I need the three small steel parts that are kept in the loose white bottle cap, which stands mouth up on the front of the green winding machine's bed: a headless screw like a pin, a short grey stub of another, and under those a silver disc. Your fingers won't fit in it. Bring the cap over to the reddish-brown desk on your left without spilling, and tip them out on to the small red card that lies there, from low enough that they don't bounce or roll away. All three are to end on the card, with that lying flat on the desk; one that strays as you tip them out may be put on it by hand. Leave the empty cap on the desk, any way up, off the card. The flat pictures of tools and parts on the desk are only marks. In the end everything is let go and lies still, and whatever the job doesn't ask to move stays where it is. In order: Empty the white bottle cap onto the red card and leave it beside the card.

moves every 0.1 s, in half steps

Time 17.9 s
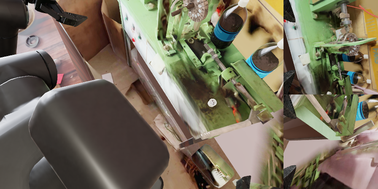C572 R595671236548561563579500439095e494658174 L458635373578559520524502403095e388646305

L507504496
L516506490
L536514477500502497500
L550520469502504493500
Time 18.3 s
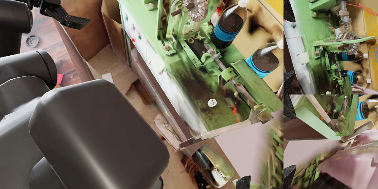C572 R595671236548561563579500439095e494658174 L463637370579557521524502403095e389648303

L569530456500504492500e519522457
L580534448500504492500e521522450
L588540435500506492491
L598544431500506489491
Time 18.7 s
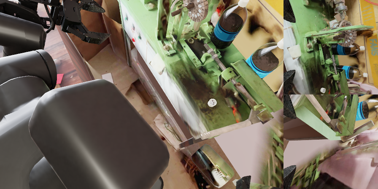C572 R595671236548561563579500439095e494658174 L479644361583552521523502403092e395653292

L603546426497508489486
L606548423497508489489
L606548423500508489486
L605550419497508489490e484482440
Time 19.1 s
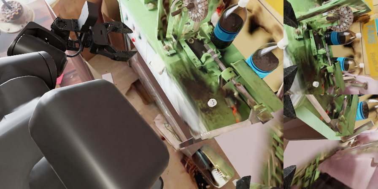C572 R595671236548561563579500439095e494658174 L500652349588544519520502402077e400655278

L604552420496508490487e472478463
L599556419497508491491
L601556420497508489488
L601558417497508489492e491496508
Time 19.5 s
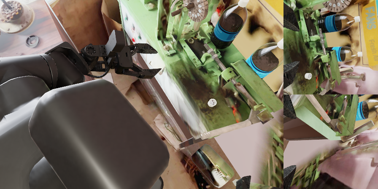C572 R595671236548561563579500439095e494658174 L520662336591537517518502402064e398653273

L601560420496508490491e497504528
L599560419497510491494
L598556426500508489495
L596556427500506489500e533522529
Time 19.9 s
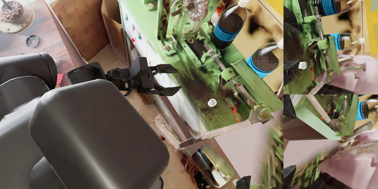C572 R595671236548561563579500439095e494658174 L539674322594530514515501401057e401655276

L589558434499506490500e535522539
L582556438500508492500
L569554448500506492500
L560552453499504493500e539518529
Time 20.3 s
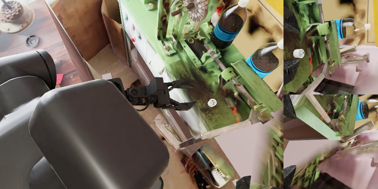C572 R595671236548561563579500439095e494658174 L554685311597524511512499401056e408659280

L543548464500502494500e526514542
L532542472502504496500
L517534481
L507522490e504502535
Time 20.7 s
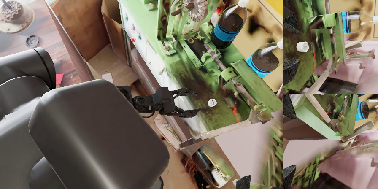C572 R595671236548561563579500439095e494658174 L559693307597521511511499401056e412661285

L503508494e498500535
L503502494
L503498494
hold
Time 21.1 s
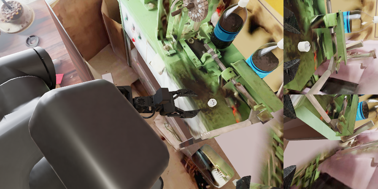C572 R595671236548561563579500439095e494658174 L560694307597522510511499401056e412661289

hold
hold
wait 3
L510504502
L523510503
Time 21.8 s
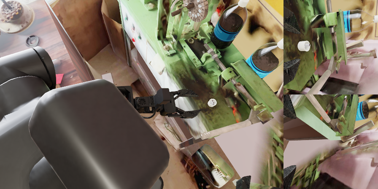C572 R595671236548561563579500439095e494658174 L561695307597522510510500401056e414662290

L538512505501500499500e536508532
L548516507e547510541
L552516505
L551514504
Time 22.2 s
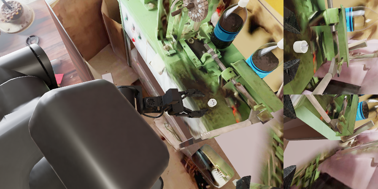C572 R595671236548561563579500439095e494658174 L570698308597521510511500401056e422663295

L545510504
L540508504e539500535
L527504502e527498540
L520502500
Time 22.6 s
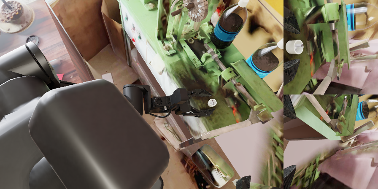C572 R595671236548561563579500439095e494658174 L576700309597521510511500401056e429664299

L510500499501502499465
L504500499500502500465
L500500497500502500473
L499500499500500500489
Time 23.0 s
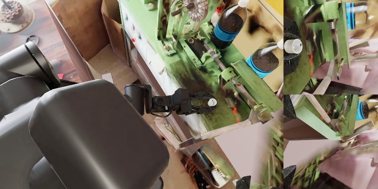C572 R595671236548561563579500439095e494658174 L577700309597521510510500400030e430664300

L499500499500500500492
L500500497500500500492
L500500497500500500492
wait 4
L500494500
L499488501
L494476506
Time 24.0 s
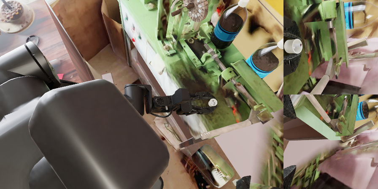C572 R595671236548561563579500439095e494658174 L577698308597521509509500400030e429663301

L491468511e484494529
L475460524500494500490e470492535
L463458528501494499490
L441472531500492500490
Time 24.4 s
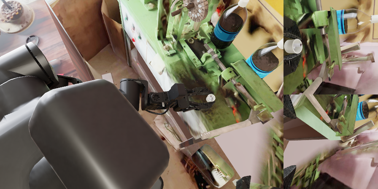C572 R595671236548561563579500439095e494658174 L571690312597520513513500401030e422662305

L425486547500488500490
L410496553500486500490
L403504555500484500490
L391512554500482503490
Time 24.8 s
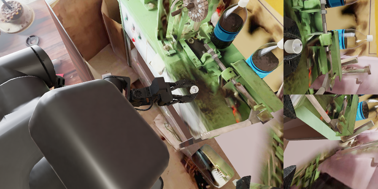C572 R595671236548561563579500439095e494658174 L554689321595520522523500403030e407657305

L386516554500482503490e410466470
L379518553500482500490e412460460
L374524554499478501490
L370528552500476503490
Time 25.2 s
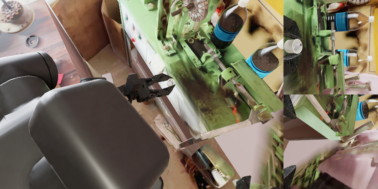C572 R595671236548561563579500439095e494658174 L530692331592519535536499407030e390649299

L370526550500478503490
L367530547500478503490
L367530547500476503490e450456442
L366534542500474503490e459460434
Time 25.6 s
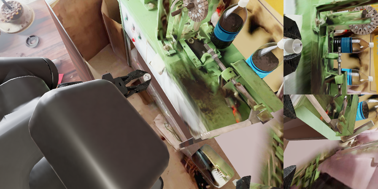C572 R595671236548561563579500439095e494658174 L505696339585519549550499413030e379640292

L365534544500474503490
L368534541501476504490
L368532541501474504490
L369532537500474503490e490478446
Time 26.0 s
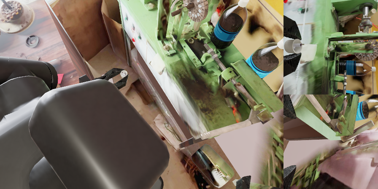C572 R595671236548561563579500439095e494658174 L479702346575520563564499423030e374634283

L368532535500476503490e495484446
L368532535500476503490
L371530533501476501490
L378530529501478501490
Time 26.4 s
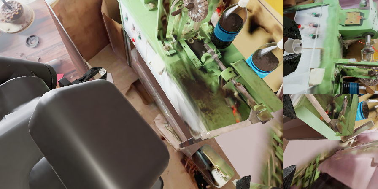C572 R595671236548561563579500439095e494658174 L454708352564520574576499435030e373632275

L379532527500480503490
L382530524500482503490
L386530520500482503490
L394530519494484508490
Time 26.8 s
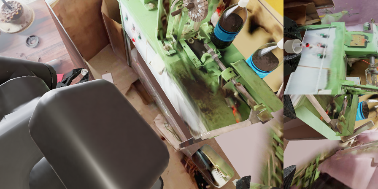C572 R595671236548561563579500439095e494658174 L431715355553523581584499445030e373631274

L401528518487486512490
L401526512478490515490
L407524507473492518490
L415520504467494521490
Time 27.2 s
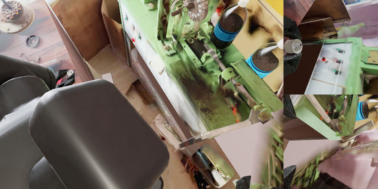C572 R595671236548561563579500439095e494658174 L412722357543543580588499453030e367621278

L421520501463496522490
L429518499460508525490
L435516496458516526490
L442514497460530527490e485406594
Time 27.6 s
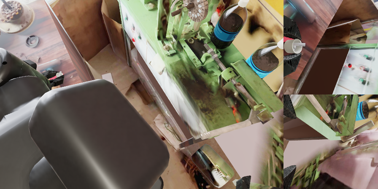C572 R595671236548561563579500439095e494658174 L397727355537571559585499447029e360602294

L449516496461542529490e501420599
L452512505468546530490
L462510503473548529490
L469510502478546529490
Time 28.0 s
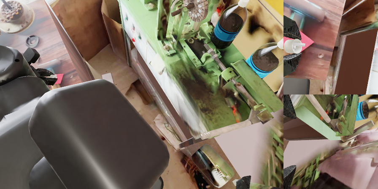C572 R595671236548561563579500439095e494658174 L389731353534590528564500423029e363590314

L476508504484542527490
L487504504490532518490
L494502506494522511490
L498502504497510506490
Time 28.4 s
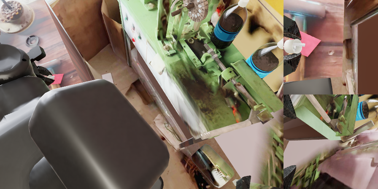C572 R595671236548561563579500439095e494658174 L386732352527595515547500412029e367586324

L503500509e499500496
L504498507e496502493
L508496511
L508498511
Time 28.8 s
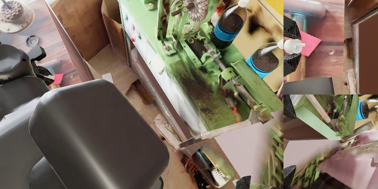C572 R595671236548561563579500439095e494658174 L385732352527595514547500412029e366586323

L504498510
L504498507
L506498506
L503500503
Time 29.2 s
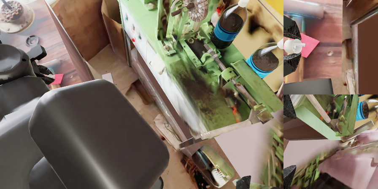C572 R595671236548561563579500439095e494658174 L386732353527595515547500411029e366586323

hold
hold
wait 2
L497504500499500501490
L496510498497500503490
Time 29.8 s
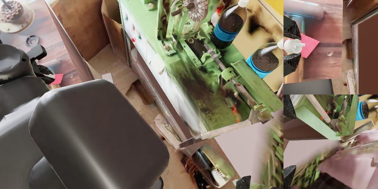C572 R595671236548561563579500439095e494658174 L386732353527595514547500412029e367586324

L496512498494500508490
L494516497493500513490
L498514504493502515490
L497512503491502520490
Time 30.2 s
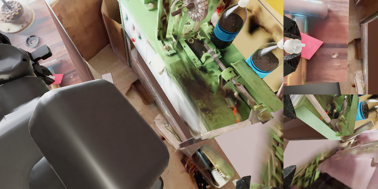C572 R595671236548561563579500439095e494658174 L384736353517598509547500412029e369587329

L500510503488502522490
L503508503487502524490
L506504506488502525490
L507500504488502525490
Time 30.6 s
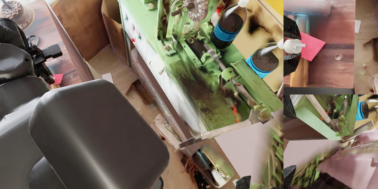C572 R595671236548561563579500439095e494658174 L383737352498600499547500412029e375589336

L510500504488502525490
L508500506487500527490
L510498507485500525490
L511498512488502525490
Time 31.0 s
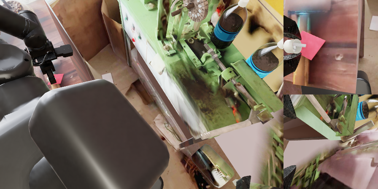C572 R595671236548561563579500439095e494658174 L383737352478597487547499412029e383594345

L508500511488502525490
L507502510488502525490
L504500510488502525490
L501500507487502527490
